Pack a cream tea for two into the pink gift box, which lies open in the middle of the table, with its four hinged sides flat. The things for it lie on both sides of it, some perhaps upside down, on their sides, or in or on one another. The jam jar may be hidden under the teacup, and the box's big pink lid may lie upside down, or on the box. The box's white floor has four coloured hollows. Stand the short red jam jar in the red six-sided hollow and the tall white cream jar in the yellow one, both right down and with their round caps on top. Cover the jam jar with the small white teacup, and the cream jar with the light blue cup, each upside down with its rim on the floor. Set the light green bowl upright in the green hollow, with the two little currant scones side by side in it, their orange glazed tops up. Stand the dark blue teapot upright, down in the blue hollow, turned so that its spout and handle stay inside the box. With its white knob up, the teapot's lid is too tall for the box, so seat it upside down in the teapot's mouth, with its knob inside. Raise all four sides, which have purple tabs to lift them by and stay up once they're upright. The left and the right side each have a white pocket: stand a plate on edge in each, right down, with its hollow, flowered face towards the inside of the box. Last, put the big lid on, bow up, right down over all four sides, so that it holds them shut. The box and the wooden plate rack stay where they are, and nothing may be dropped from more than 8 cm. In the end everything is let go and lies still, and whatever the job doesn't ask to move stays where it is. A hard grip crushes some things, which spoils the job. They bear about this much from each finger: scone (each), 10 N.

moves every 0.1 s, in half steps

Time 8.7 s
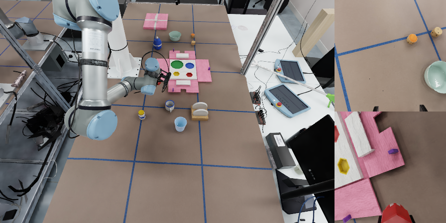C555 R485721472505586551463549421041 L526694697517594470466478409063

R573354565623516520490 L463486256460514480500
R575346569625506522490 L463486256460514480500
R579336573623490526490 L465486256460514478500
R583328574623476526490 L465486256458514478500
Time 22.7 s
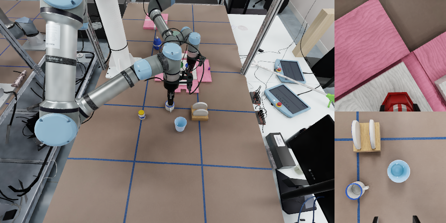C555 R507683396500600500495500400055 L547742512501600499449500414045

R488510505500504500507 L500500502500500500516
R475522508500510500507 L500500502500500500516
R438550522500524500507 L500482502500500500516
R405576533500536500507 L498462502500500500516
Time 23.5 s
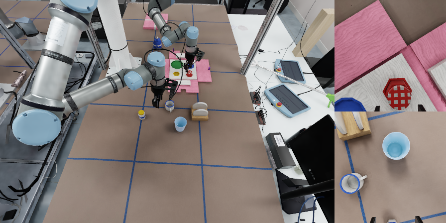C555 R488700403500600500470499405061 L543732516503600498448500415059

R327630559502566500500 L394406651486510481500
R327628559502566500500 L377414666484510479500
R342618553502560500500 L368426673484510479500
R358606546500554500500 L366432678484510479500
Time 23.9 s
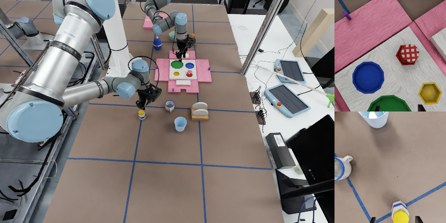C555 R468715410500600500446500416061 L530722534511599491444499417059

R389582535500542500500 L364442678484510479500
R416562526500532500500 L364450678484512479500
R445540515500520500500 L364458678484512477500
R467524507500512500500 L364466678484512477500
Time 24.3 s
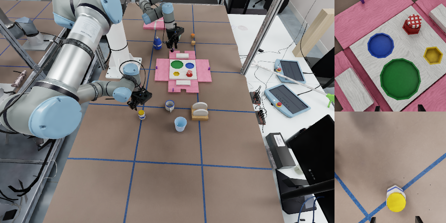C555 R457724414500600500434500425061 L513716556519597484440498420059

R482514502500506500500 L364476678482512478500
R492506499 L364484676482512478500
R496504498 L364492676482512478500
R498502496 L364500676482512478500
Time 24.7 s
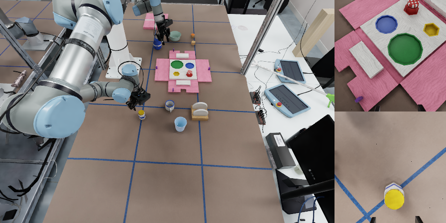C555 R455725415500600500433500426061 L497715577527593476436498423059

L364508676482510478500
L366516678482510478500
L366524678482510480500
L368532677482510480500
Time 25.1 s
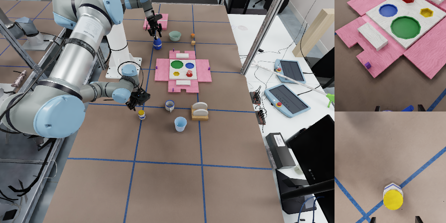C555 R455725414500600500433500426061 L480718598534588467432499426059

L381534662484510481500
L392538649486510481500
L417532618489508485500
L439526592493506489500
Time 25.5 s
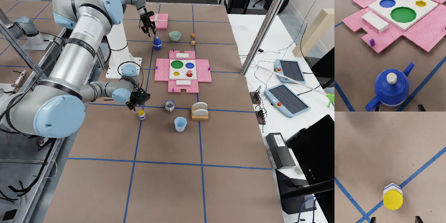C555 R455725414500600500433500426061 L467723615539583461429500429059

L462516560495504492500
L477508536
L490504521
L495502513
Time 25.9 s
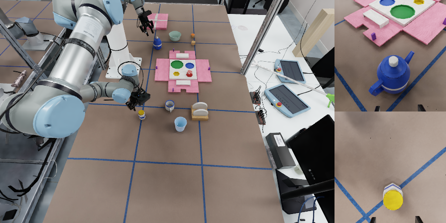C555 R455725414500600500433500426061 L463724621540582459428500430059

L499500508
L500500504
hold
hold
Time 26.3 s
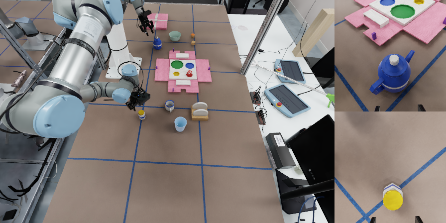C555 R455725414500600500433500426061 L463724621540582459428500430059

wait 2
R508508497
R515516492
R523536486
R526554481
R523566484
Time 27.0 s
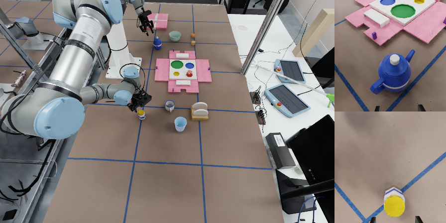C555 R457729413500600500433500426061 L463725621540582459428501430059

R517574486
R511576491
R508574495
R504562498
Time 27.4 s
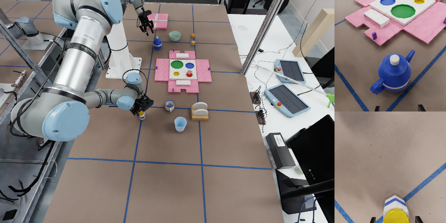C555 R459737412500600500433500426061 L463724621540582459428500430059

R502550498
R500534500
R500520498
R500512500
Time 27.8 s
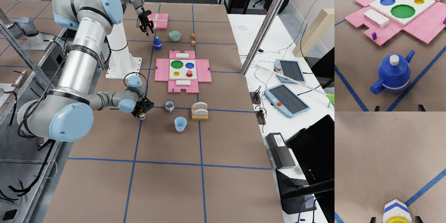C555 R459742412500600500433500426061 L463724621540582459428500430059

R500506498
R500504500500500500460
R500502500500500500460
R500502500500500500460
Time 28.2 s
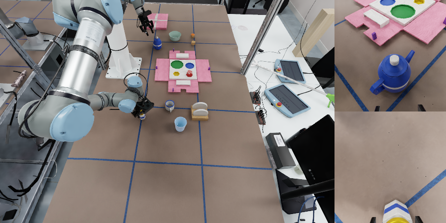C555 R459742412500600500433500426056 L463724621540582459428500430059

hold
R498500500500500500460
R500500498500500500460
R500500498500500500460
